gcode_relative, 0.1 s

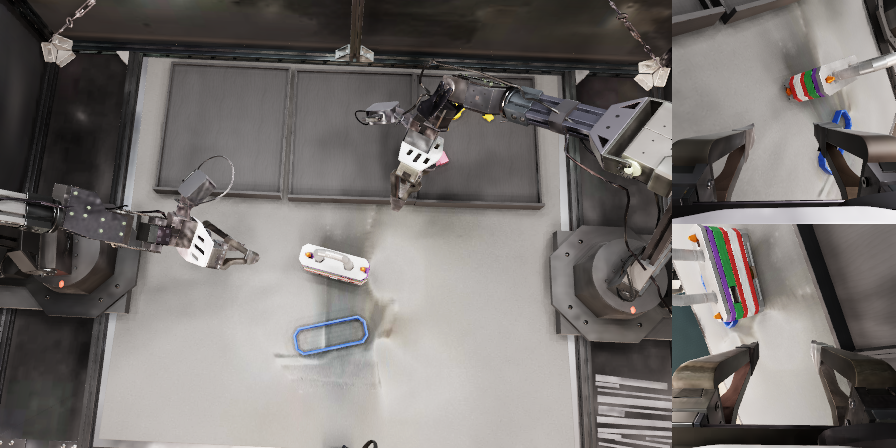R 121 -90 82, -62 31 -72, 63 -35 -69, 43. L 16 173 77, 0 -77 -64, -46 -57 68, 48. Camera -164 10 1061, 23 1 -97, 5 -100 0

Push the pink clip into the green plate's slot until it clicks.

T1 G91 G1 X2.0 Y-1.7 Z-0.5 A-1.4 B0.1 C-1.9 S44.4
T2 G91 G1 X-0.2 Y-2.2 Z-0.9 A-0.5 B-1.5 C-1.8 S48.8
